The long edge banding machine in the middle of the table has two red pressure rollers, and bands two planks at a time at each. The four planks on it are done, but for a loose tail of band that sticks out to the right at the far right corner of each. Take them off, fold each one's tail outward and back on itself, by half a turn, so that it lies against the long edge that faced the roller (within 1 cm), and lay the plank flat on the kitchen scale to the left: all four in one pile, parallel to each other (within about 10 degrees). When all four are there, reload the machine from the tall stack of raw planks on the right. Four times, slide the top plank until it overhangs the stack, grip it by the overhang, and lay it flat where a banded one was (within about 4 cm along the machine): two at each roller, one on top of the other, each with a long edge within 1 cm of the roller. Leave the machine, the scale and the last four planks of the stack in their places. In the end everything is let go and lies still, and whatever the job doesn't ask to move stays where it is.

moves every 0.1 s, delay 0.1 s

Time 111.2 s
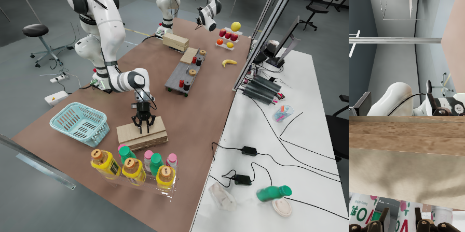C554 R469685351510557419592526529041e410562457 L565633665472505596502600496073e515575663

R482490534482481523500
R482490534481480524500
R484490535481480524500
R484490532483481522500
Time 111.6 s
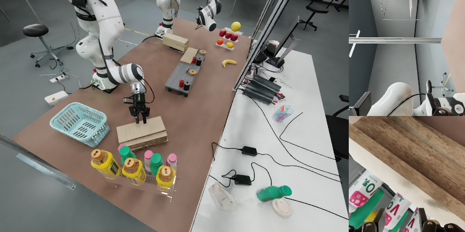C554 R462682366518540410565564542048e404557465 L565633665472505596502600496073e515575663

R485491530484482520500
R489499520484486518500
R492507513483490517500
R499520506481492519500
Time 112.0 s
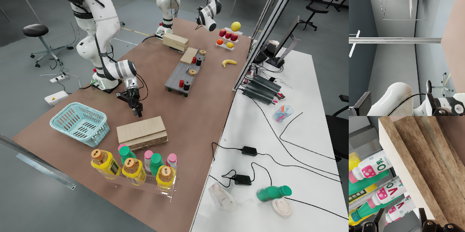C554 R457682377530526408532588536048e402556468 L565633665472505596502600496073e515575663

R501526503479492520500
R501523499483494515500
R503515497488496511500
R506503486493499507500
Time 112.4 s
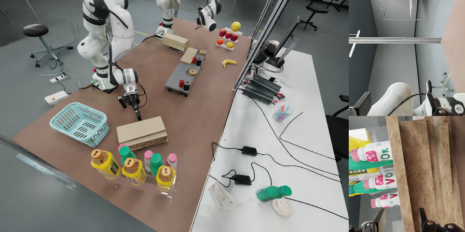C554 R457692378536511407505599514048e422566465 L565633665472505596502600496073e515575663

R507498477495500505500
R509497474496500504500
R508498476498500503500
R505498487
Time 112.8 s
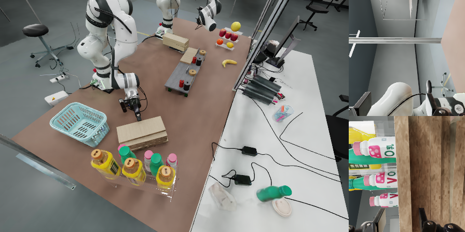C554 R460692370536508407498600507048e427570463 L565633665472505596502600496073e515575663

R502499495
hold
R500498499
R500498499
R500498499
R500498499
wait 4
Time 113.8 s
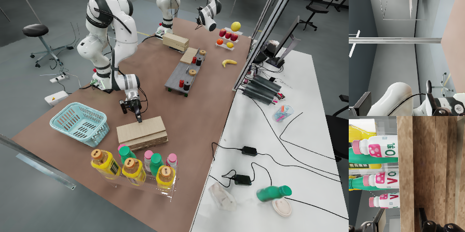C554 R461692368536507407497600507048e427571463 L565633665472505596502600496073e515575663

hold
R499500500500500500460
R499499500500500500460
R500500500500500500460
R501500500500499500464
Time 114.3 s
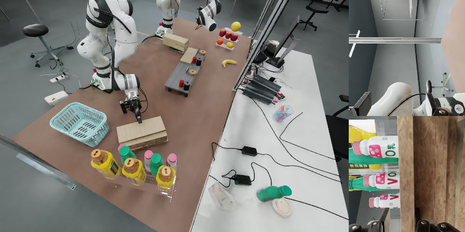C554 R460692368536508407497600507031e427571463 L565633665472505596502600496073e515575663

R501500500499499500473
R500499500499500500482
R501489502500500500482
R502479504500500500482
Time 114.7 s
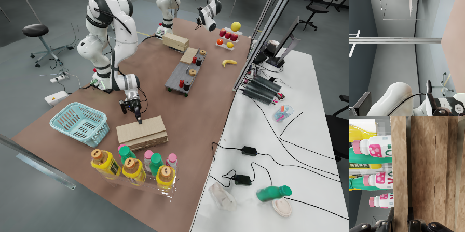C554 R461691368536507407497600507018e426570463 L565633665472505596502600496073e515575663

R508473519500498500490
R513477532500497500490
R520478547499495500490
R521474549499496500490
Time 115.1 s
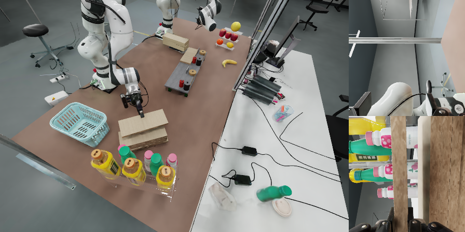C554 R465683377539508408497600507018e417562468 L565633665472505596502600496073e515575663

R521473551499496500490
R520474550500496500490
R521479552500496500490
R520482553499496500490
